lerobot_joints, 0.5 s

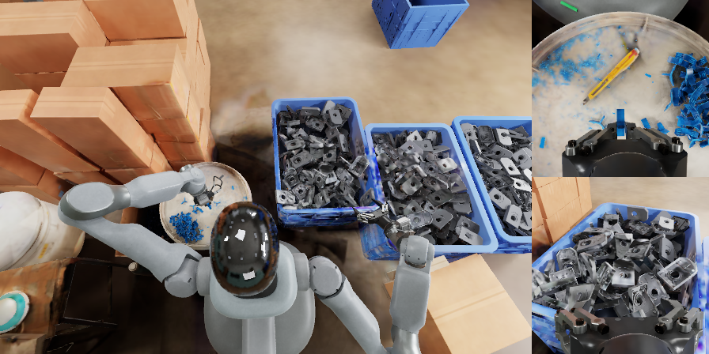R joints -132 51 112 122 52 -35 -51, 305 -459 547, 76 30 -58, 37 -93 1, 97. L joints 95 46 -47 -124 -14 -7 50, 332 247 423, 0 0 -100, -52 85 0, 10. Camera -47 -39 1570, 42 0 -91, 1 -100 0
{"right_j1.pos": -131.7, "right_j2.pos": 50.7, "right_j3.pos": 111.9, "right_j4.pos": 122.1, "right_j5.pos": 52.0, "right_j6.pos": -34.7, "right_j7.pos": -50.6, "right_grip.pos": 100, "left_j1.pos": 94.8, "left_j2.pos": 46.0, "left_j3.pos": -47.3, "left_j4.pos": -123.6, "left_j5.pos": -13.6, "left_j6.pos": -7.1, "left_j7.pos": 50.3, "left_grip.pos": 10}

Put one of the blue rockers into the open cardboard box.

{"right_j1.pos": -131.7, "right_j2.pos": 50.7, "right_j3.pos": 111.9, "right_j4.pos": 122.1, "right_j5.pos": 52.0, "right_j6.pos": -34.7, "right_j7.pos": -50.6, "right_grip.pos": 100, "left_j1.pos": 93.9, "left_j2.pos": 45.6, "left_j3.pos": -44.9, "left_j4.pos": -122.9, "left_j5.pos": -13.7, "left_j6.pos": -7.5, "left_j7.pos": 50.1, "left_grip.pos": 0}
